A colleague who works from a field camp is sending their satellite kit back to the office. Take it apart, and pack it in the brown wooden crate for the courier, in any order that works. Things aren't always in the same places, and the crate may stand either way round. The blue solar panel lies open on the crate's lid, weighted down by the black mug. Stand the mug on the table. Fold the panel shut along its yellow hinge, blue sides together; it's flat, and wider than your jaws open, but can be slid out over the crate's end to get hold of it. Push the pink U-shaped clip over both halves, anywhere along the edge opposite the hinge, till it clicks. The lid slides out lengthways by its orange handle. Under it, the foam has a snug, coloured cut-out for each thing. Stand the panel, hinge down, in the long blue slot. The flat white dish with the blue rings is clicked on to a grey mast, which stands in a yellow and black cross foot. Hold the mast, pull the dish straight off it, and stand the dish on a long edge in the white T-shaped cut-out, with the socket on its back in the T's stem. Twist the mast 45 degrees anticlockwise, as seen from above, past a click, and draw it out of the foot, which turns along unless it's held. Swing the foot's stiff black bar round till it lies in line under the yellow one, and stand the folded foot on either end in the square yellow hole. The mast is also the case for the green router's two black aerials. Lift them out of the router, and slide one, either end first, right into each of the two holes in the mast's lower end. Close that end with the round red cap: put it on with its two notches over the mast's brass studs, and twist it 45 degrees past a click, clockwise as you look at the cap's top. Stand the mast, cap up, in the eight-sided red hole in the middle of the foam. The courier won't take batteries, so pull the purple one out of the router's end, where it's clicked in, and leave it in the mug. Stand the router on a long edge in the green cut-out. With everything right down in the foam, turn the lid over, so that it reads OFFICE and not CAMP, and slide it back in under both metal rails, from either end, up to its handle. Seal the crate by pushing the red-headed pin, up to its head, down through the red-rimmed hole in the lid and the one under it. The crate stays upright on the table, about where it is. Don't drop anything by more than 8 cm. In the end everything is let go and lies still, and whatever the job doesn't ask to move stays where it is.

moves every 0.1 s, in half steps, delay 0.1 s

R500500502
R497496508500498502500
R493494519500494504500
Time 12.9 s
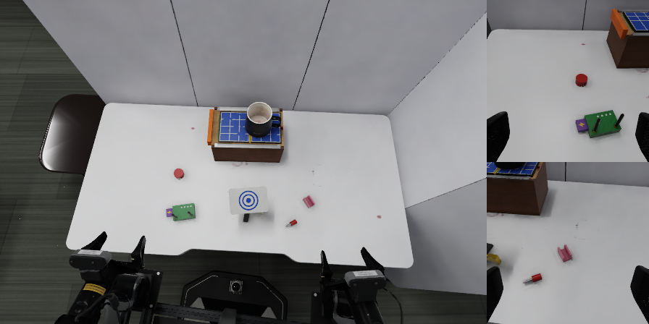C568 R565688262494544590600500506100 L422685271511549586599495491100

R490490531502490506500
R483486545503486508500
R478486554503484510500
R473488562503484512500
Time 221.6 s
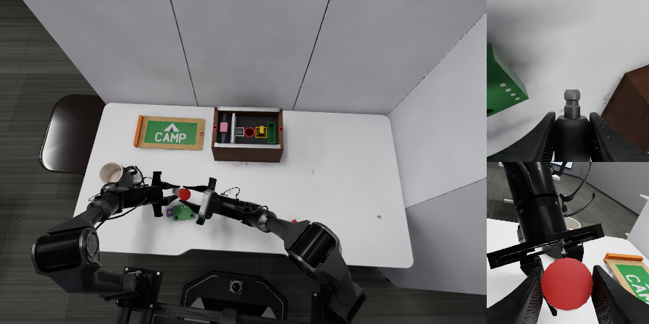C568 R453707305406510532529475592036 L444729314562571533498460592025

R502526500492508495490 L521494484497508492490
R502524500499498490490 L521494484497508492490
R502526500503492488490 L521494484497508492490
R500526500505488486490 L521494484497508492490
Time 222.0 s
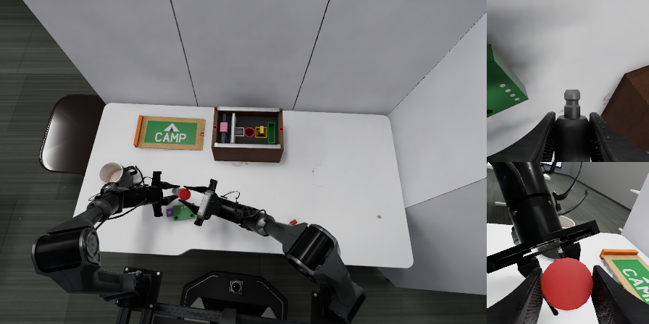C568 R453707306407509536533477592036 L444729314562571533498460592025

R500528500505486486490 L521494484498508494490
R500530502505486486490 L521494484498508494490
R500530502501492488490 L521494484498508494490
R500528502497496490490 L521494484500510494490
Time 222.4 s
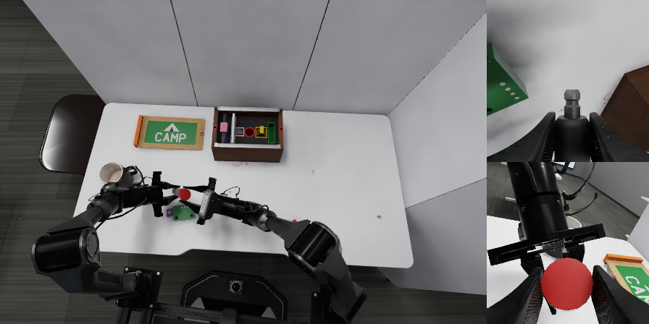C568 R453708305405511529525471592036 L444729314562571533497460592025

R500528504495500490490 L521494484500510494490
R500528504495500490490 L521494484500510494490
R500528504495502490490 L521494484500510494490
R500528504495502490490 L521494484500510494490
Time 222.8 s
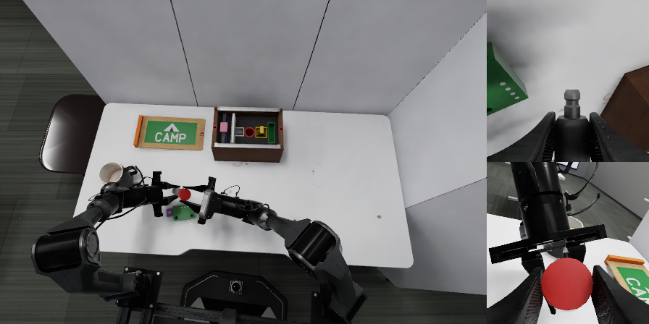C568 R453708305405511528524470592036 L444729314562571533497460592025

R500528504495502490490 L521494484500510494490
R500528504495502490490 L521494484500510494490
R506520500495500490490 L521494484500510494490
R512510495497498490490 L521494484500510494490
R516502493497498490490 L521494484500510494490
R519496491497498490490 L519496485500510496490
R523492488497498488490 L513498489500508498490
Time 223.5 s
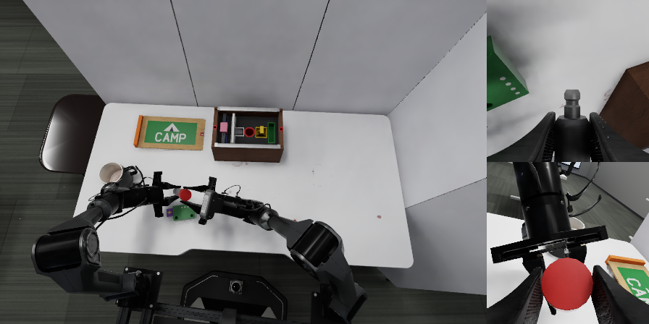C568 R454707304404512527522470593036 L446728313564570531498461592025

R523488488499498488490 L507502491
R527488488499500486490 L500504496
R531488488501502484490 L492506501
R539492489500506478490 L486506507500494504490
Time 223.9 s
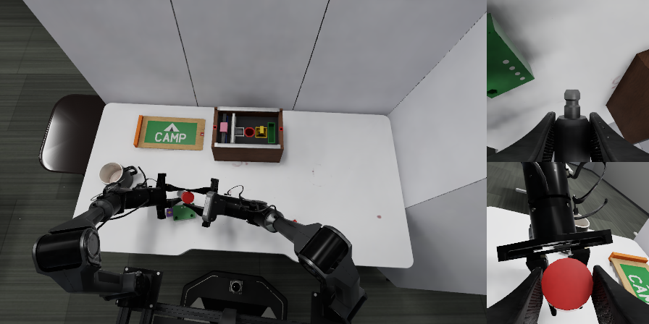C568 R456704302405517525519468593036 L449727310568568528502461592025

R545500491498510472490 L483506511500492506490
R544508495498512470490 L485504511500494504490
R538512495498512472490 L487504509500494504490
R524516498498510476490 L490502507
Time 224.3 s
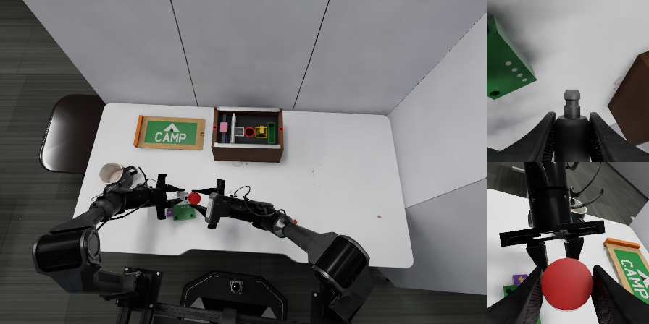C568 R462703301409528530519465592036 L449728310567569528502461592025

R510518499499508480490 L492502507
R494518502499506488490 L494500504
R481514507499504492490 L498498502
R484508507
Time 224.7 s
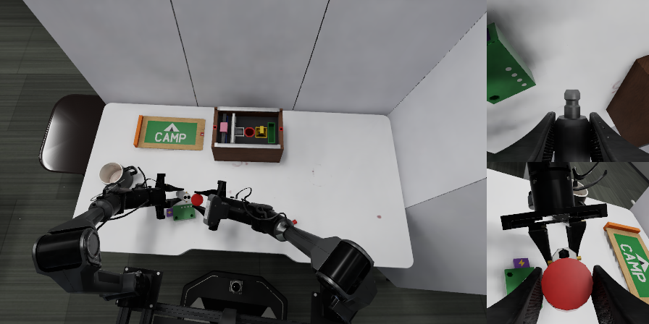C568 R462705301412535532519464591036 L448728311566569529501461592025

R494512506
R502512506
R504510506
R504508504
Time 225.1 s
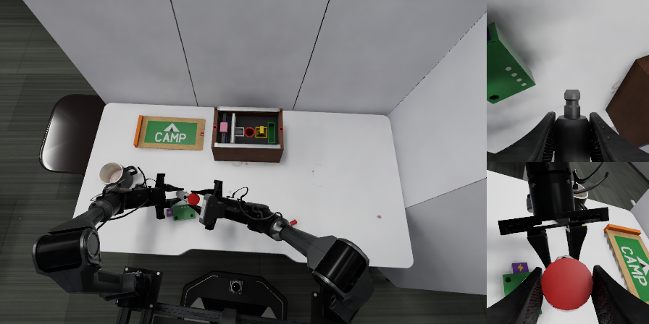C568 R460705301412536533519464591036 L448728311566569529501461592025

R506508504
R504506504
R502504502
hold
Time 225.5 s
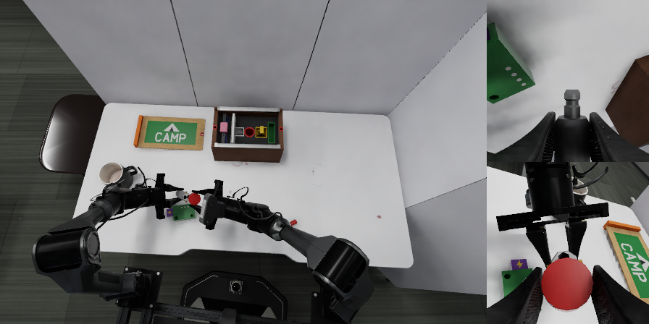C568 R461706301413537533519464591036 L448728311566569529501461592025

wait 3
R496496500
R490492501500498502490
R486490499
R484492497
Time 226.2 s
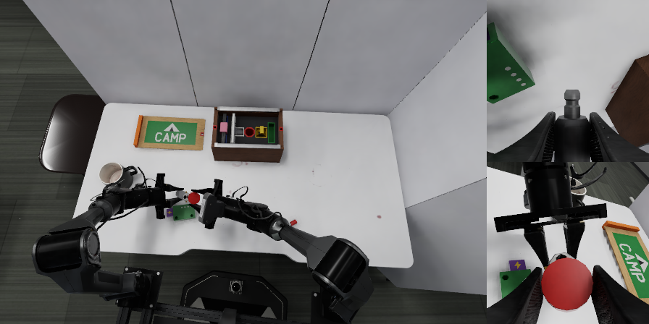C568 R460705302413537534520464591036 L448728311566569529501461592025

R484494495
R484494495
R484494495498498498490
R484494497
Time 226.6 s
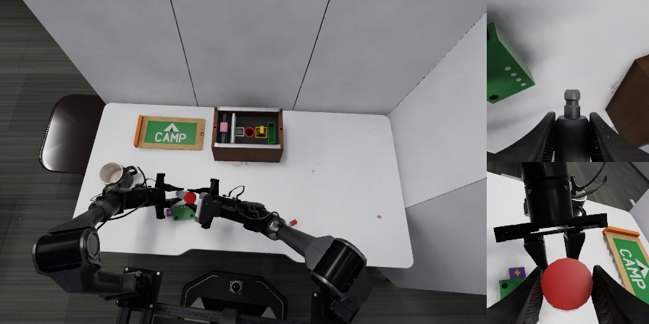C568 R457704302413536533520464591036 L448728311566569529501461592025

R486494497
R486494495498496498490
R484494495
R488496497
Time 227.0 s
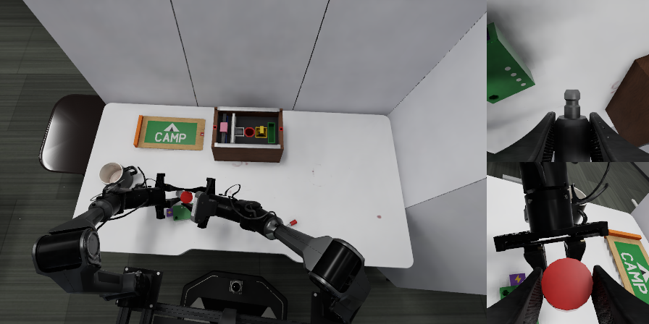C568 R455702302413537532519464591036 L448728311566569529501461592025

R494506498498498496490
R500512502
R504518504
R506518506498502498490
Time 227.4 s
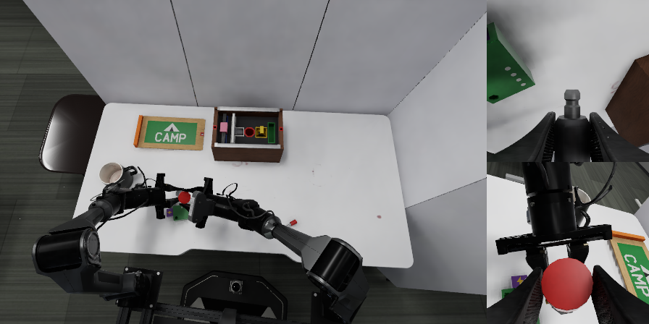C568 R454703301413539531517465592036 L448728311566569529501461592025

R504514504
R504514506
R504516506
R504518506
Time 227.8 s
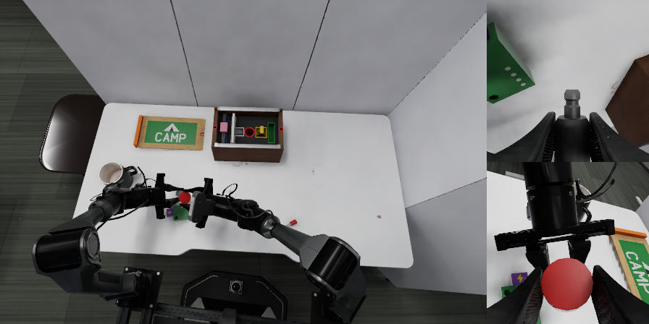C568 R454705302414539531517465592036 L448728311566569529501461592025

R506514506
R506512506
R506512504
R506512504
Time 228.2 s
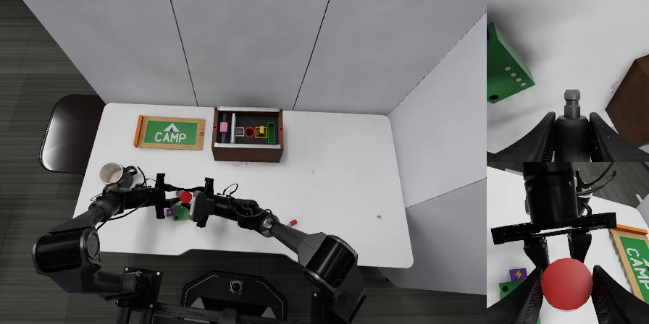C568 R454707303414540532518465592036 L448728311566569529501461592025

R508514503
R509516507498498504490
R509520507498498506490
R511522509497498508490
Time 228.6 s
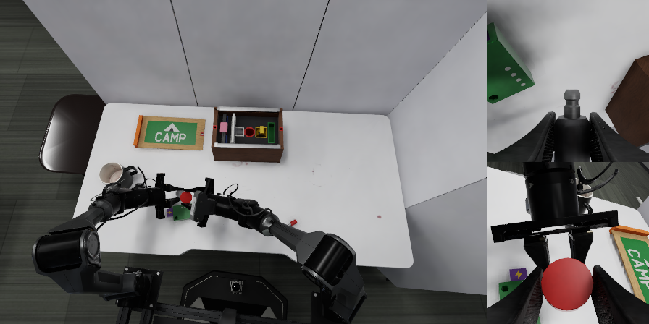C568 R454708303413538531517465592036 L448728311566569529501461592025

R513520509496498506490
R511522509497498508490
R509524509497496512490
R509524509497494514490
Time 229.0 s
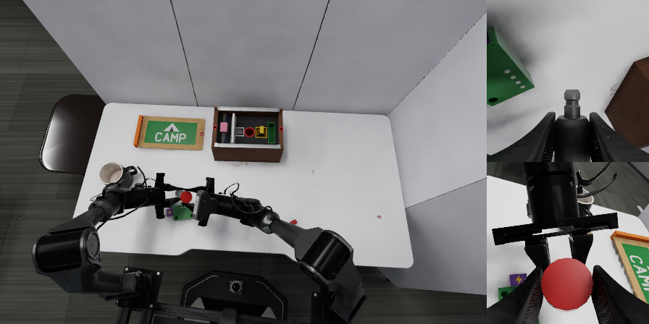C568 R454708303410533528517466593036 L447728311565570530501461592025

R509526509497494516490
R505526508497496514490 L504498498
R498526506499496512490 L506498498
R496522506499496510490 L506498498
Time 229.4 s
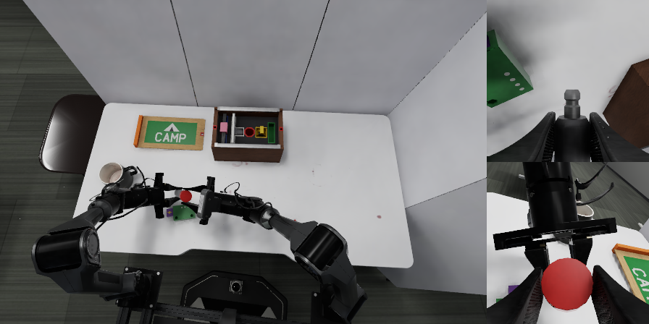C568 R453709304406523524516468593036 L447728312565570530499461592025

R494518502499496508490 L508498495
R496516502 L508498495
R498516502 L508498495
R500514502 L508498495
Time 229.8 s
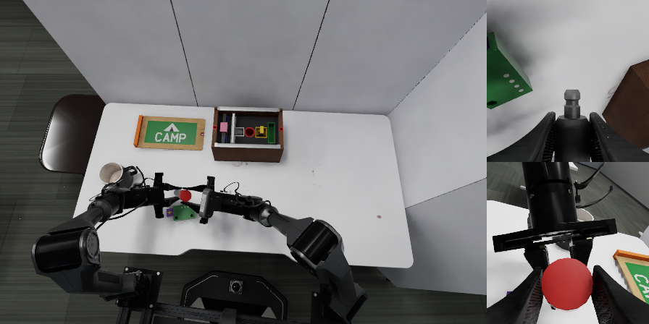C568 R453710305404518522516469594036 L446728312564570531499461592025

R500514502 L508498495
R500514502 L508498495
R500514502 L508498495
R502512502 L508498495
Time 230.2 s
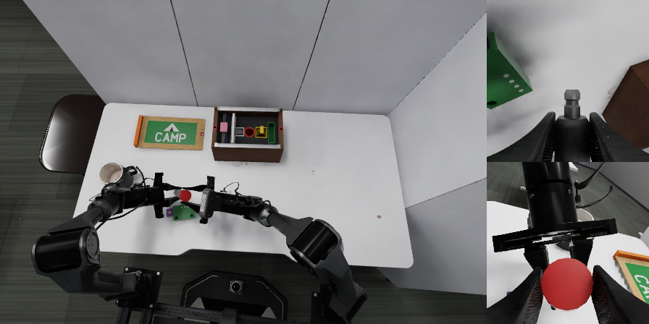C568 R453710305404517522516469594036 L446728312564570531499461592025

R502512502 L508498495
R500512502 L508498495
R498510502490514505490 L508498495
R496506502481526513490 L508498495
R496504504473536518490 L508500493
R496502504471540518490 L508500493
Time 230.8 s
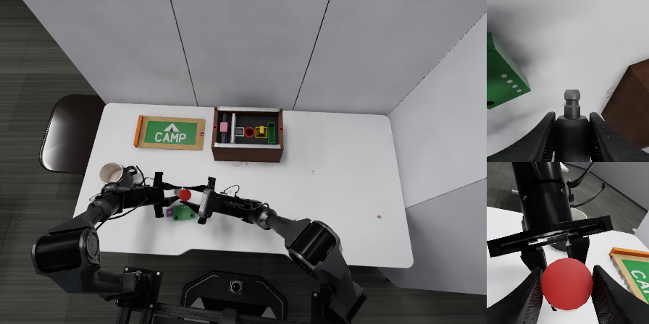C568 R452710305406515530525474593036 L446728312564570531499460592025

R498504502471542518490 L508500493
R500504504469542518490 L509500491
R504506504471542516490 L509500491
R506508504473540516490 L509500491
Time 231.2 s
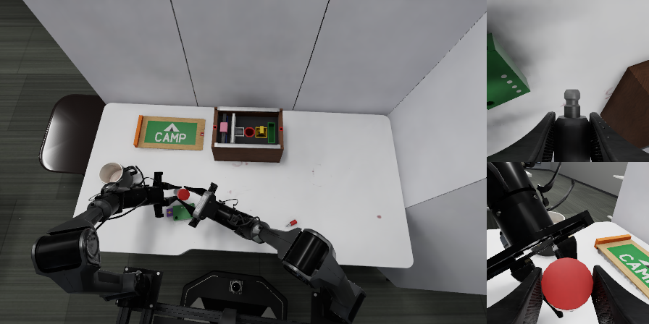C568 R452709306414511549548491587036 L446728313564570531498461592025

R508508501473538514490 L509500491
R508510501475536514490 L509500491
R508512501477534512490 L510500493
R508512501477532512490 L508502493
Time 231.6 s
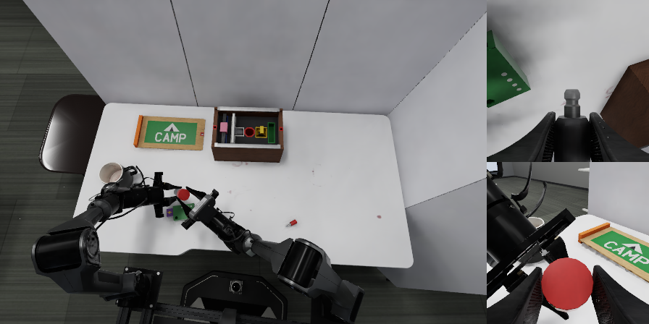C568 R452709307425511565566506575036 L446728312565570531498461592025

R506512502477528512490 L506502494
R504512502477528512490 L504502496
R502512502483518509490
R500512502486510507490
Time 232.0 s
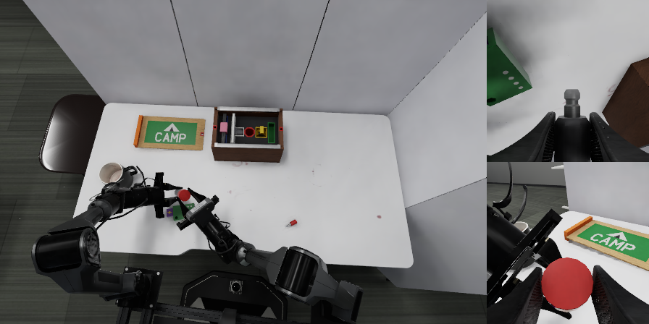C568 R453709306435513575576513563036 L447728312565570530500461592025

R502510504487506509490
R502510504489504509490
R500508504489502509490
R500508504489502509490
R500508504489502509490
R500508504489502509490
R506502502492496505490
R510494501498490502490
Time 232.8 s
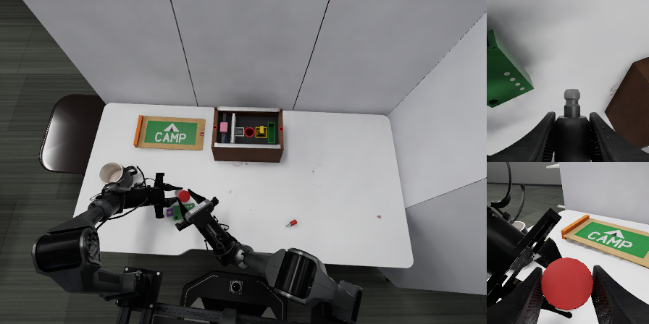C568 R453709306436513576577514562036 L447728312565570529501460592025

R514486497498488502490
R518482493498490500490
R519478489498492500490 L494502500
R519472489 L490504503
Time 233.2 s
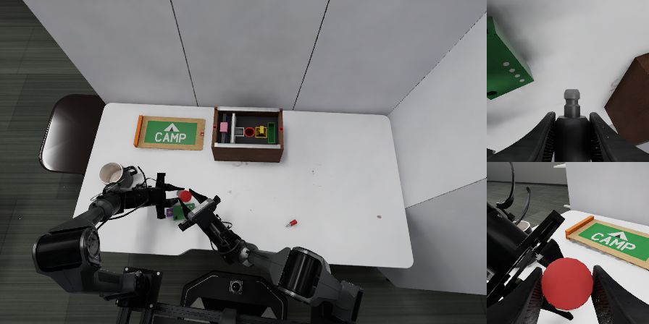C568 R454708305433514573574513566036 L449728311568568528500462592025

R514474493 L485506509502496506490
R510478497 L481506513503496508490
R508478499 L481506513505496508490
R508476499 L483506513505496508490
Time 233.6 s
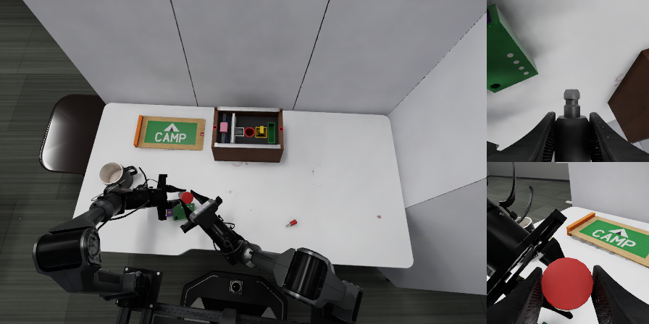C568 R455708304432515572573513567036 L450727310569567526501463593025

R508476499 L483504513503496508490
R508476499 L485504511502496506490
R506476502 L487504511502494504490
R506476502502502506490 L487504511502494504490
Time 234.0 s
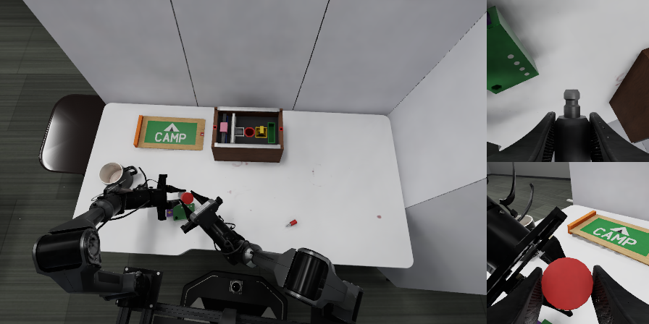C568 R456708304432516571573513567036 L450727309569568526502462592025

R506476502502502506490 L487504511500494504490
R504478502502502506490 L487504511500494504490
R504478502502502506490 L487504511500492504490
R502490502500500502490 L494502504500496502490
R500502502500500498490 L502500496498500500490
L500500498498500500514
L500500498498498500514
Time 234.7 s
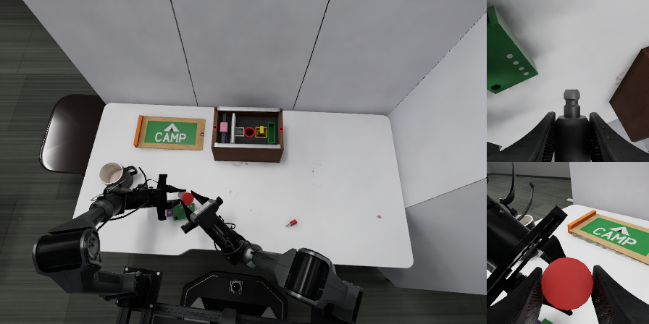C568 R456708304432517571573513567036 L450727309569568526503461592026

L500500500498498500511
L504498498496496494500
R500496502 L506496498494496494500
L508496495494496494500
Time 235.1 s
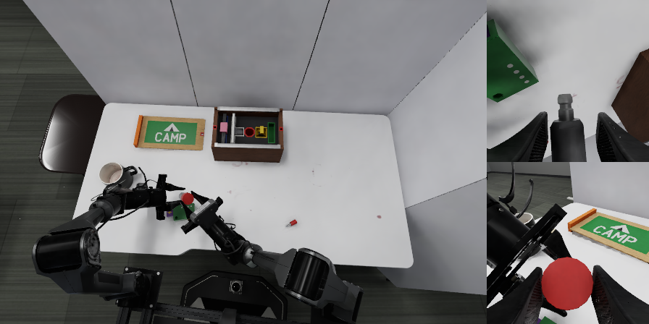C568 R456709304432518571573513567036 L449728310567569527506459591037

L498486494493494492500
L485476493496496494500
L475466488
L469462484
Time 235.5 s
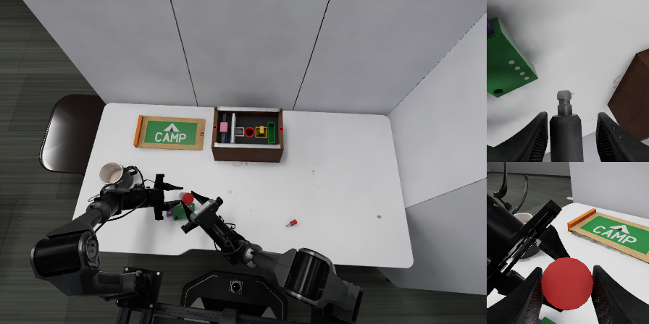C568 R456708304432517571573513567036 L446725309567568528503460592037

R501464542498500502490 L464458481
R504432582494502504490 L462456479
R510406610490502503490 L477470482
R517398615488500501490 L491484487
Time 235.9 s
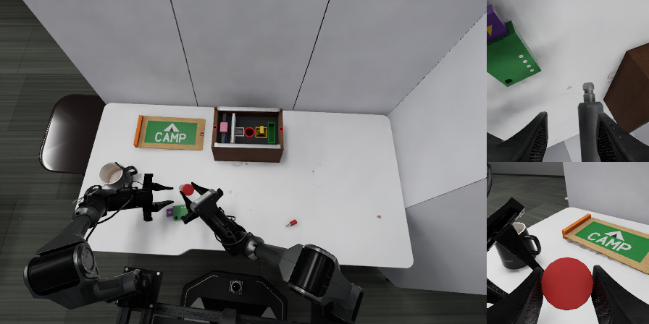C568 R457702312433518572574516565036 L441719307567568528502460591037

R526404608485498493490 L501496492
R536412606483496489490 L502498496
R550426601481496481490 L502498498
R564436600480498475490 L502498498
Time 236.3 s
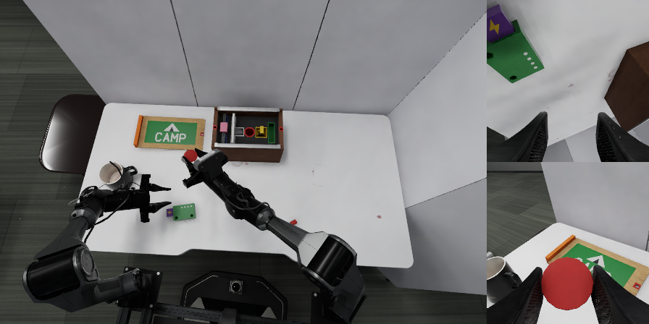C568 R462683335434526570575520563036 L440718306568568528503460592037

R581460596478500470490 L504498498
R595482595473504466490
R607520594473510460490
R615550592473514456490
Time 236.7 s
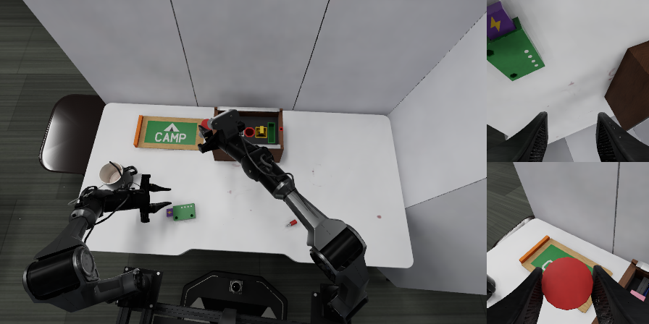C568 R475673350439540569579517560036 L440718306568568527502461592037

R617570584475520458490
R616578576477522462490
R603578563482520467490
R590576551484518473490
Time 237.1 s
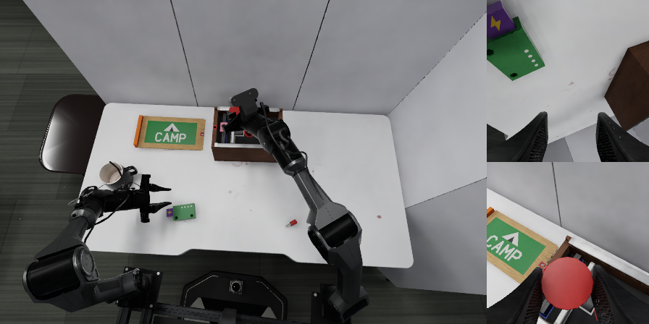C568 R495681365458560568587505550036 L440718306568568527502461592037

R559572534489514481490
R534568520493508488490
R513548509496504494490
R502532504
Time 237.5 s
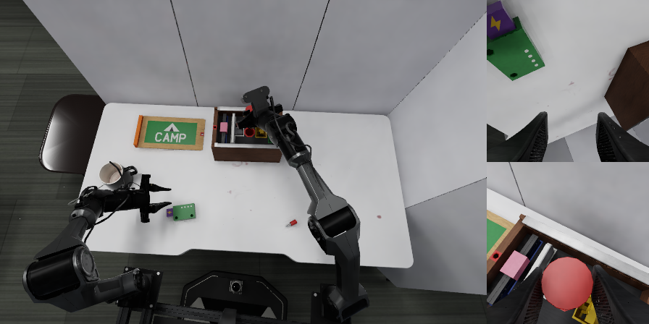C568 R506691370469567567590499543036 L440718306568568527502461592037

R496518504
R496514504
R496512502
R496512502
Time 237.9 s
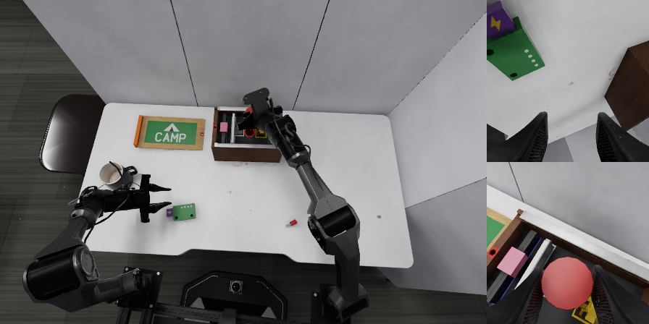C568 R506692370469568567590499543036 L440718306568568527502461592037

R496512502
R498512502
R498508500
hold
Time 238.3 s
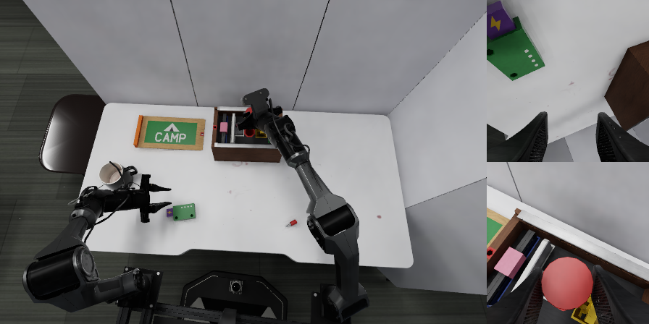C568 R506694371470568567590499543036 L440718306568568527502461592037

hold
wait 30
R500506500
R500512498
R500516498
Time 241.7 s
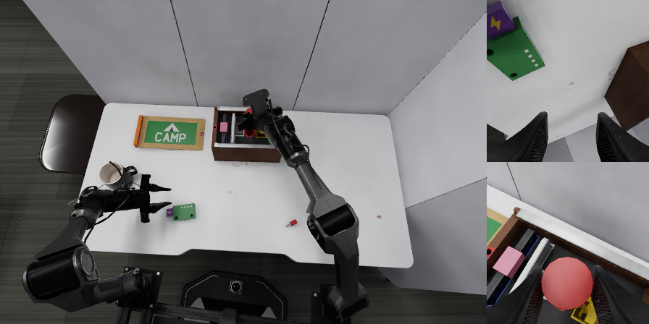C568 R506695371470568567591499542036 L440718306568568527502461592037

R500508498
R500504500
R500504500
R500506500
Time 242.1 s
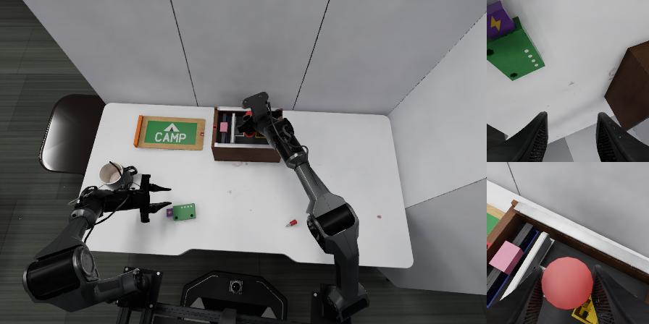C568 R506698370470569566591499542036 L440718306568568527502461592037

R500508498
hold
R498500500502498500490
R498502500
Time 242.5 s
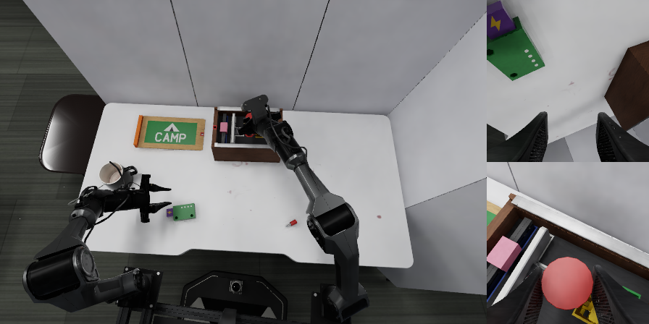C568 R506701370470569566591499542036 L440718306568568527502461592037

hold
R498504500
R498508498
R498506498
